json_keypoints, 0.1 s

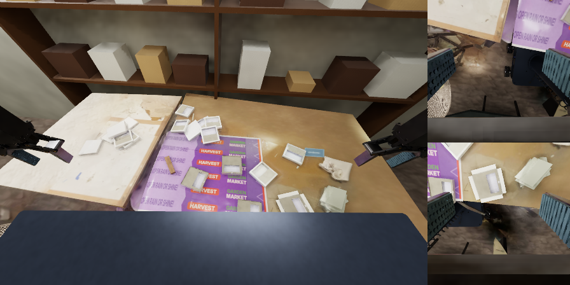R 321 -460 404, 1 3 -100, -3 -100 -3, 84. L 323 466 405, 2 -3 -100, 8 -100 3, 84. Base. Camera 110 -2 773, 61 1 -79, 1 -100 0
{"right": {"points": [320.3, -463.6, 523.8, 322.6, -407.9, 405.4, 319.7, -512.3, 402.3]}, "left": {"points": [320.5, 469.4, 525.4, 326.6, 414.1, 407.0, 318.7, 518.2, 404.0]}, "base": [0.0, 0.0, 0.000]}

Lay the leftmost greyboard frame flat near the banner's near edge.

{"right": {"points": [320.2, -463.5, 523.9, 322.6, -407.8, 405.5, 319.6, -512.2, 402.4]}, "left": {"points": [320.5, 469.4, 525.3, 326.5, 414.0, 407.0, 318.6, 518.0, 403.8]}, "base": [9.1, -4.4, 0.011]}
